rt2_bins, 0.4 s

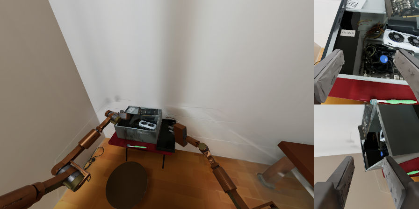R 716 -108 287, 76 60 -26, -20 -16 -96, 27. L 849 301 302, 70 -6 -71, -8 -100 1, 48. Base. Head 0 34. Camera 113 0 933, 83 0 -56, 0 -100 0

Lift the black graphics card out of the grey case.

0 128 128 128 128 128 128 178 128 128 128 128 128 128 117 142 119 129 128 128
